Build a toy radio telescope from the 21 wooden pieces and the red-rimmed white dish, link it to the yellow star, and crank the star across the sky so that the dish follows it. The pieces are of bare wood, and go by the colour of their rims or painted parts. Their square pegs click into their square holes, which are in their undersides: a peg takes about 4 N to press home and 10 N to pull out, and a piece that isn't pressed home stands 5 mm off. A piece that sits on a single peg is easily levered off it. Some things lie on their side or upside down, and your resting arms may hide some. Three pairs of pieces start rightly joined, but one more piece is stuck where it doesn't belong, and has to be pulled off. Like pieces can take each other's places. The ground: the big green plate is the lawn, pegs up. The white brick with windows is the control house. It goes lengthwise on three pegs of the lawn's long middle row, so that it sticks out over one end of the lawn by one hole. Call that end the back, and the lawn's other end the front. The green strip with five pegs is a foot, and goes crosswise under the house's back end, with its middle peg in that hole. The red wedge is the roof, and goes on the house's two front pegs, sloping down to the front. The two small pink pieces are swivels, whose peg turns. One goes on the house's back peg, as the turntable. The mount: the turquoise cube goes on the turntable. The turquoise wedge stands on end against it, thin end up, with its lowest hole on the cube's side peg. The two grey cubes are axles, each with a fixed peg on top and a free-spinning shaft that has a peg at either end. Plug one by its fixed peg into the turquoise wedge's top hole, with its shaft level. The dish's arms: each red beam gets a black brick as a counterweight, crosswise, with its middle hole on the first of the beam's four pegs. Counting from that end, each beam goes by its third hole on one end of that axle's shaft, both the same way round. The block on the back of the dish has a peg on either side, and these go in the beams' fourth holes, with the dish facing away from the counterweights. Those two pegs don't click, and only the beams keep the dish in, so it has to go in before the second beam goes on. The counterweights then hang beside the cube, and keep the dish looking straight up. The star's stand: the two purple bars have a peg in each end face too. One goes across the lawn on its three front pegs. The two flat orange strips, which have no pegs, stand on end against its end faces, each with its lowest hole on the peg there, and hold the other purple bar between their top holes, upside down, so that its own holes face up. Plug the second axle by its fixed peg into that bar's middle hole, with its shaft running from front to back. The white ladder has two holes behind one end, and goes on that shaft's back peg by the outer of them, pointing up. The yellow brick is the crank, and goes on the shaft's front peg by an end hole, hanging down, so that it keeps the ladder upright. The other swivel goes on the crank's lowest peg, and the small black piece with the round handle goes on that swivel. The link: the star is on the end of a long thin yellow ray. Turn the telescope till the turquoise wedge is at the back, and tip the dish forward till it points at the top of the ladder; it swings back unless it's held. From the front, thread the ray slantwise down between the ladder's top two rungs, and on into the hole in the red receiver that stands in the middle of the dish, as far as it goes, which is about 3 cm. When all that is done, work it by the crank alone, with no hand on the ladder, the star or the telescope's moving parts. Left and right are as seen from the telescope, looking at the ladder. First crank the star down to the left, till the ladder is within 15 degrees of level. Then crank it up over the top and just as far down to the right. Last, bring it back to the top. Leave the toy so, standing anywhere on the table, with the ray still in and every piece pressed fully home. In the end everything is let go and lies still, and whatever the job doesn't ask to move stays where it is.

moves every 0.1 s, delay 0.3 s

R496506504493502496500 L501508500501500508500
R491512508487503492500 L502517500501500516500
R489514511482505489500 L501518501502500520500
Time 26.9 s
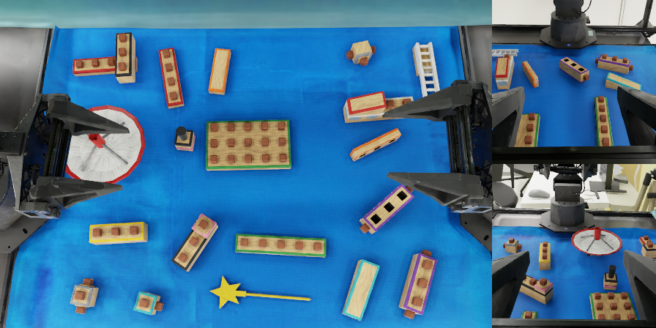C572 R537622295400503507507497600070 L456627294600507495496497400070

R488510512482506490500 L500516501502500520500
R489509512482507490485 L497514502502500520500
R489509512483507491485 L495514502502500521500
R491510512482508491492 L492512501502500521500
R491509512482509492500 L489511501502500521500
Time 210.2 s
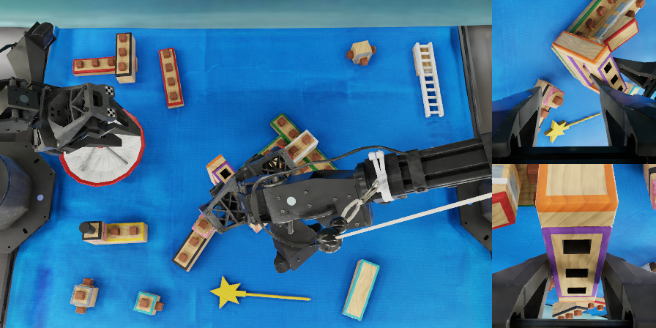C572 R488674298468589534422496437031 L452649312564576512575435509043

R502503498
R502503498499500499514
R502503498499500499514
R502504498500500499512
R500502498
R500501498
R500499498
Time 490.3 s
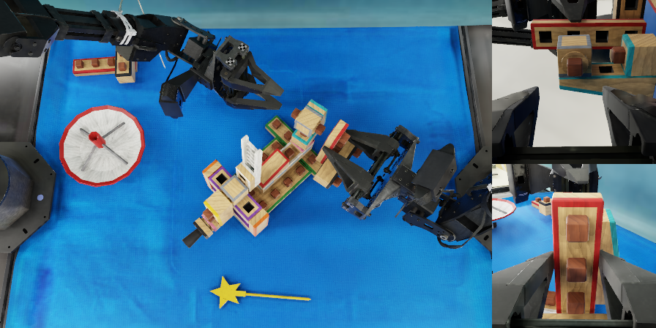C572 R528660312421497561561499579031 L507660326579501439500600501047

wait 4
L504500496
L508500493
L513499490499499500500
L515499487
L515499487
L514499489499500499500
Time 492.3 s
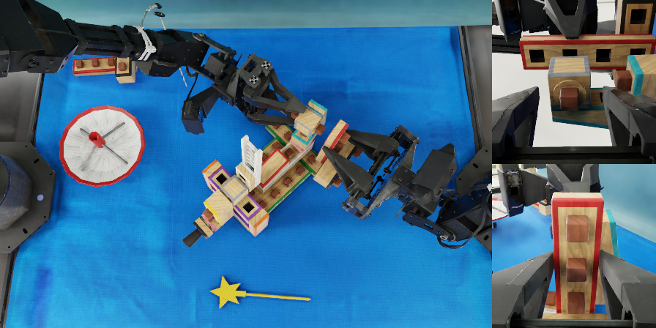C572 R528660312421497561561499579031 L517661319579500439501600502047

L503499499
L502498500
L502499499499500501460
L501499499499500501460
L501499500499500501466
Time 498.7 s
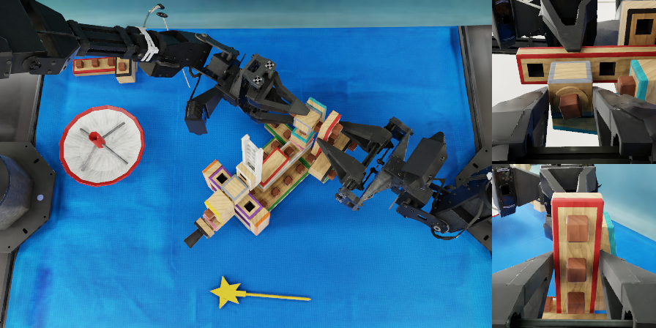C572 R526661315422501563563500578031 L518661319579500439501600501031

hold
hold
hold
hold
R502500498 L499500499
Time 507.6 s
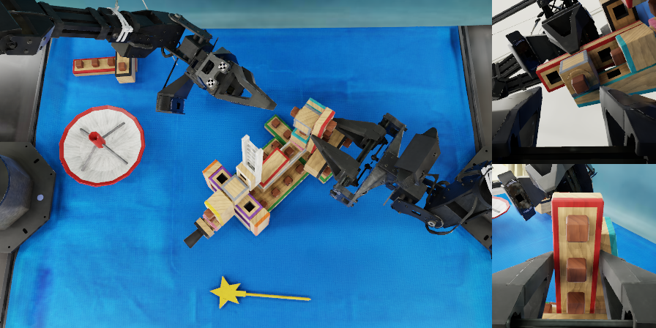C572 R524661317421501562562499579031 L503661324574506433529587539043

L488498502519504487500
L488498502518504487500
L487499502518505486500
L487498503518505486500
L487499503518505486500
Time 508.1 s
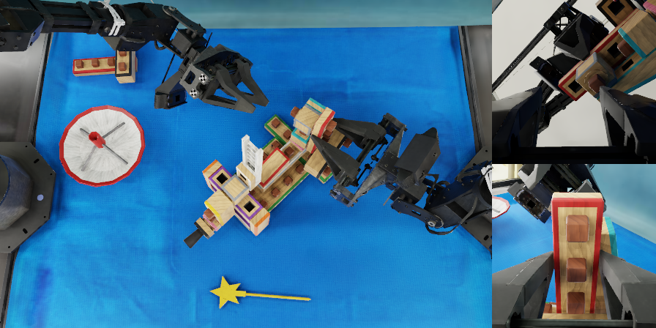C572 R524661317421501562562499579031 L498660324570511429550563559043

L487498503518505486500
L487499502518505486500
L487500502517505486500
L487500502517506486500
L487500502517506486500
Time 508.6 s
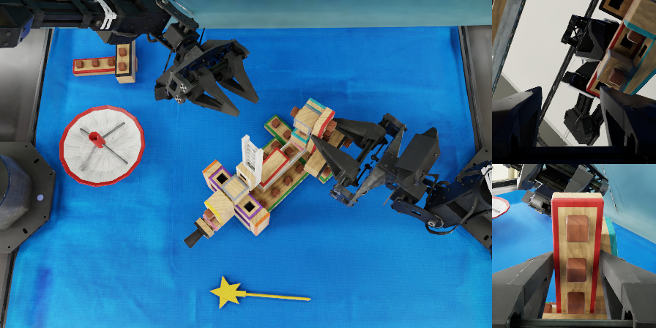C572 R524661317421501562562499579031 L494660324566515426567533567043

L487500503518506486500
L487499503517506486500
L487500503517507486500
L486500503517507486500
L486501502517507485500
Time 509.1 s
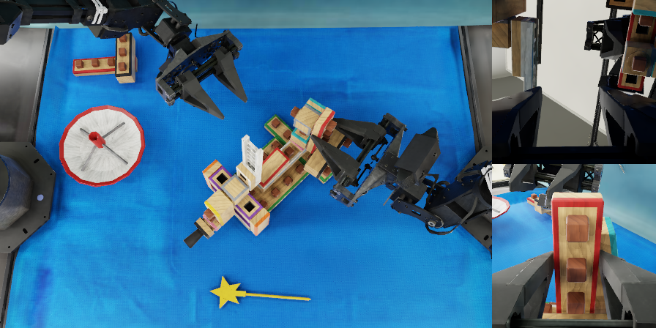C572 R524661317421501562562499579031 L489660325562520424577501563043

L486501503517507485500
L486501503517508485500
L486500503517508485500
L486501502516508485500
L486501503516508485500
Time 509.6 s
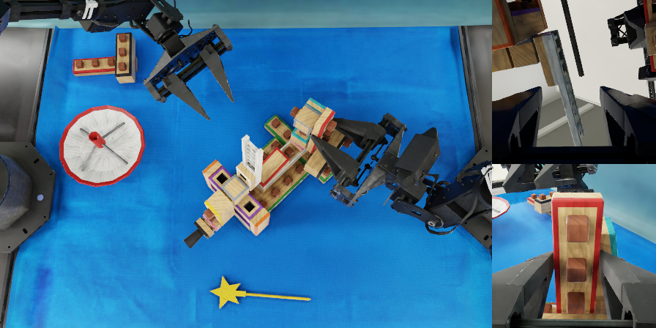C572 R524661317421501562562499579031 L484660325558525422581472551043

L486501503516509485500
L486501503516509485500
L486502503516509485500
L486502503515509485500
L485501503515510485500
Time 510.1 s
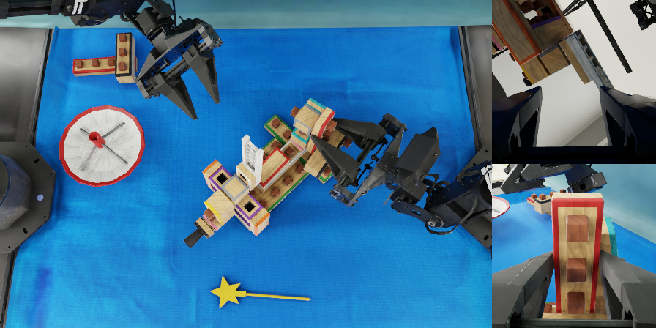C572 R524661317421501562562499579031 L479660325553531421577444530043

L485501503515510485500
L486502503515510484500
L486502503515511484500
L485502504515511484500
L485502503515511485500
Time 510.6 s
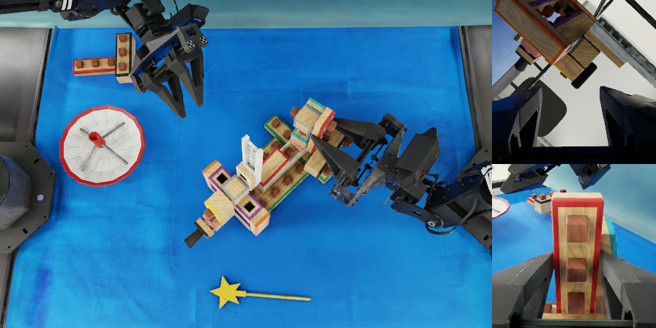C572 R524661317421501562562499579031 L473661326548536420565424505043

L485502503514511485500
L485503504514512485500
L485503503514512484500
L484502503514512484500
L485502504513512485500
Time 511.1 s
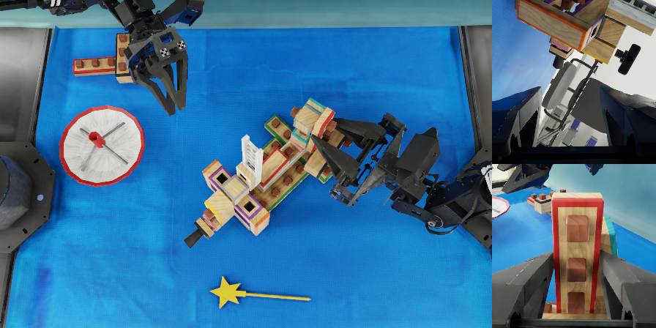C572 R524661317421501562562499579031 L467661326543543420542413475043

L485502504513513485500
L485502504513513485500
L484503503513513485500
L484503503512514485500
L484503503512514485500
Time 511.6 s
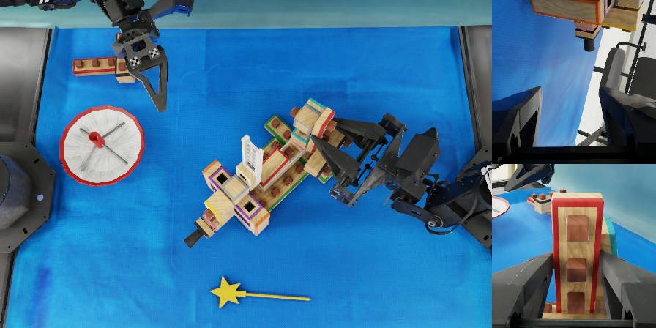C572 R524661317421501562562499579031 L461661327538548421518412455043

L484503504512514485500
L484502504511514485500
L484502504511515485500
L484503503510515485500
L483503503510515485500
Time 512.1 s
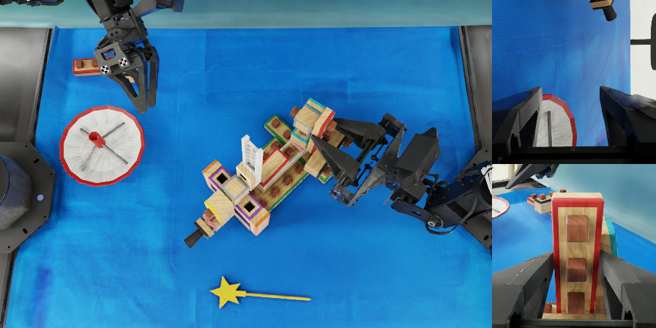C572 R524661317421501562562499579031 L454662328532555422484423439043

L483503503510515486500
L483503504510515486500
L484503503509515487500
L486503503508513489500
L488503502506511490500
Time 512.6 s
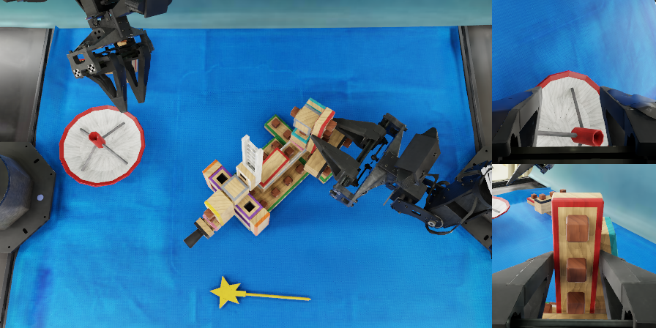C572 R524661317421501562562499579031 L448662328526560424454439436043

L489503502505510491500
L489502502505510492500
L489502502505510492500
L491503502504509493500
L494503502502505496500
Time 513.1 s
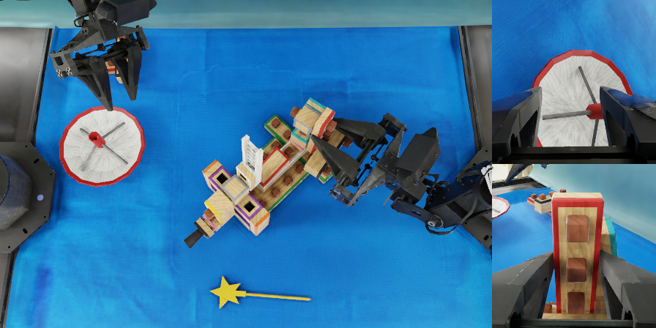C572 R524661317421501562562499579031 L443662329522563426436452440043

L496503501500502498500
L497502501
L498502500
L499502501
L499502501
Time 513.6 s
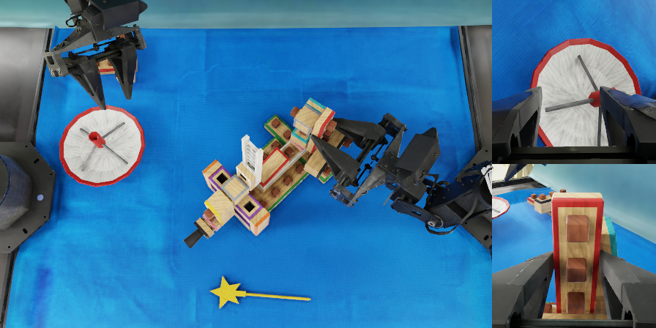C572 R524661317421501562562499579031 L442662329521564426431456442043

L499502501
L499502500
hold
hold
hold
L494502501503506495500
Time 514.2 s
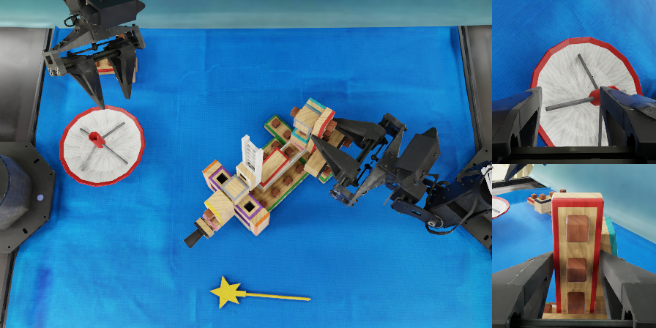C572 R524661317421501562562499579031 L441663329521564426430457443043

L489502502506512491500
L485501502507515489500
L484499502508516488500
L484498503508517488500
L484498502507517488500
L484499502507517489500
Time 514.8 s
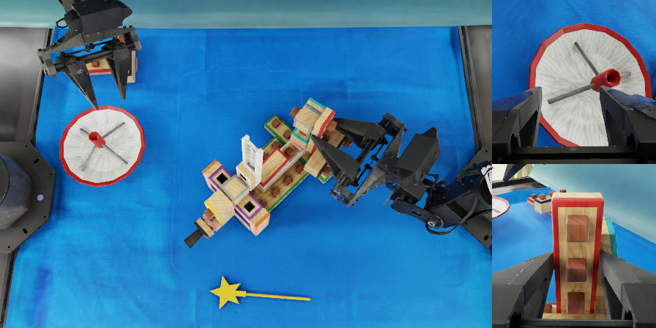C572 R524661317421501562562499579031 L437664330517566427416471454043

L483499501507517489500
L483500499507518489500
L485502498506516490500
L490502498504511494500
L495503496502505498500
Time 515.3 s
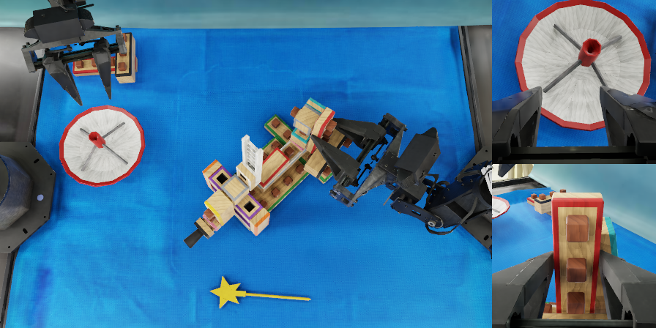C572 R524661317421501562562499579031 L429664331510571430402495481043

L498504495
L499505494
L500505494
L501505493
L502504493501501499500
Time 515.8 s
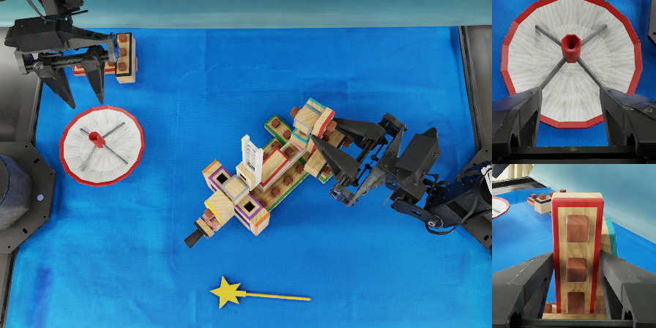C572 R524661317421501562562499579031 L427666329509571430401499486043

L502502495
L501500497
L501499498
L501499499
hold
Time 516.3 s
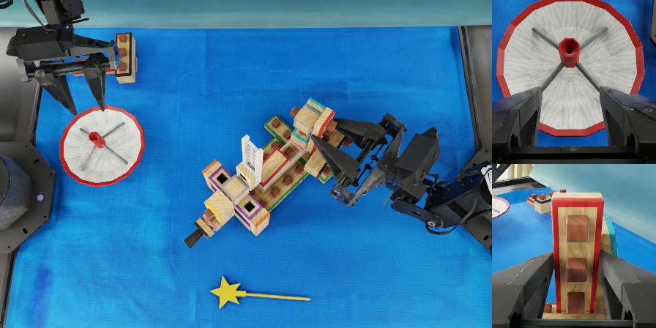C572 R524661317421501562562499579031 L427668328509571430401499487043

L501499499
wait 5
L501503495
L501506491
L502509488
L503511487
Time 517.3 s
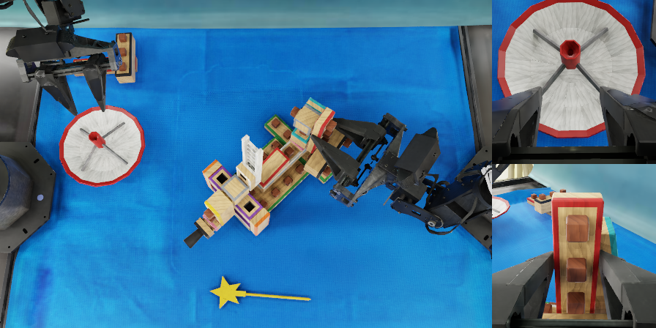C572 R524661317421501562562499579031 L427668327508572431401500488043

L502511487
L502511488
L501507492
L501506494
L501506494
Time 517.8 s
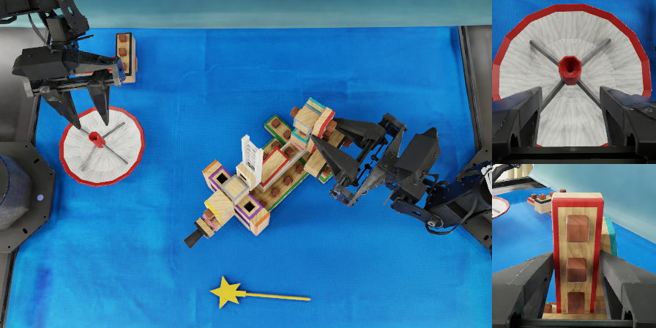C572 R524661317421501562562499579031 L428673321508572431401500488043

L501506495
L501505495
L501506495
L501506494
L501506493
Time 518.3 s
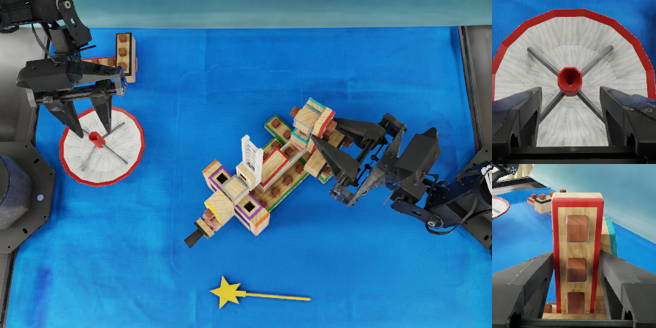C572 R524661317421501562562499579031 L428675319508572431401500487043

L500505495
L500503498
L500502499
hold
hold
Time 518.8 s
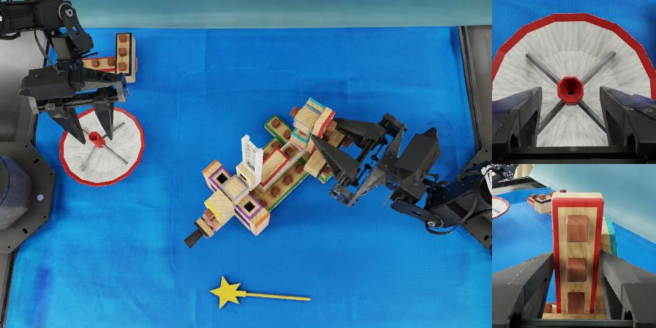C572 R524661317421501562562499579031 L429676318509572432401500487043

hold
hold
hold
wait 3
L500500500500500500460
L500500500500500500460
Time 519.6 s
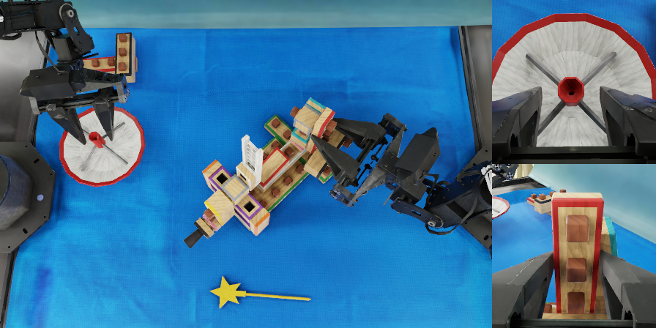C572 R524661317421501562562499579031 L429677317509572431401500487043

L500500500500500500471
L500500500500500500483
L500500500500500500483
L500500500500500500483
L500494500
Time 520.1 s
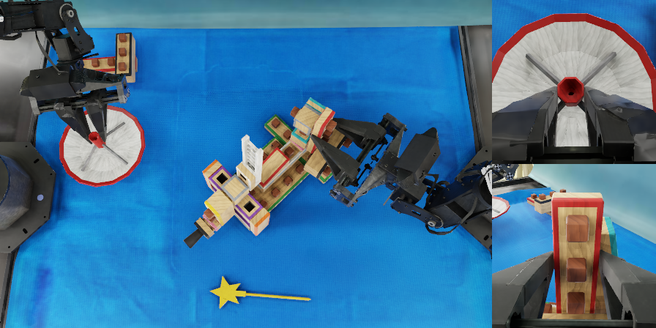C572 R524661317421501562562499579031 L429677317508572431401500487018

L500488500
L505476503501498500490
L510466508503497501490
L522468515506494501490
L531475520508492501490
L535481521508491500490
L538483521507490500490
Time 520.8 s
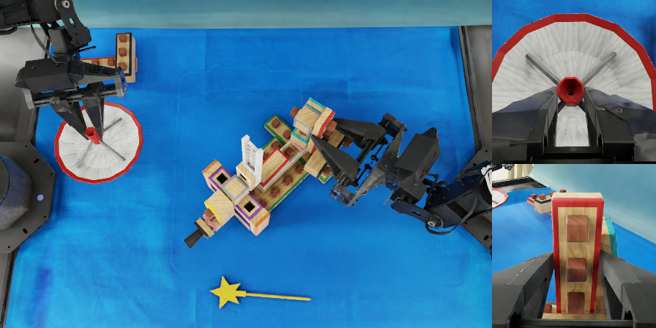C572 R524661317421501562562499579031 L431669318509572431401497484018

L540484521507489500490
L539485520506490500490
L541484518506489499490
L542483517505489498490
L542482516505489498490
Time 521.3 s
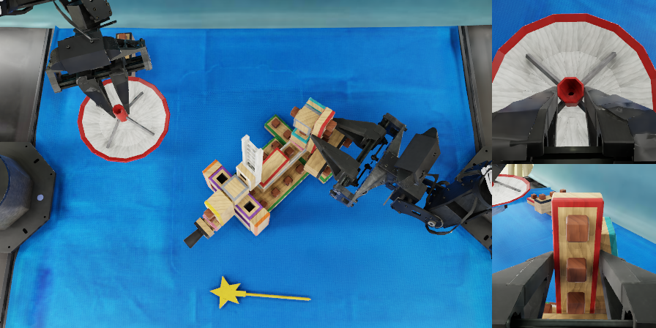C572 R524661317421501562562499579031 L446663325515579440405495470018

L542480514505489497490
L543478512504489497490
L542478511504489496490
L543477509503489496490
L543476508502488496490
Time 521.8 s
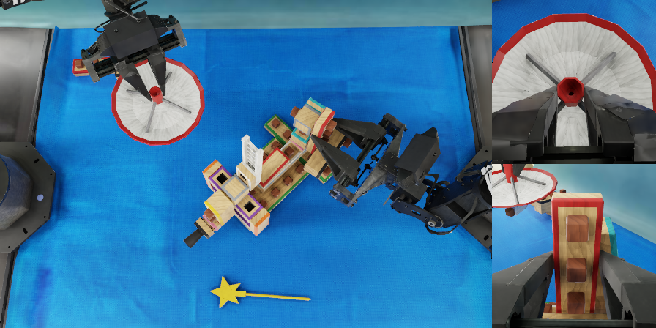C572 R524661317421501562562499579031 L464657330525582448412497453018

L542475507502488495490
L542473505501489494490
L543471504501489494490
L541471502501490494490
L541469500500490494490
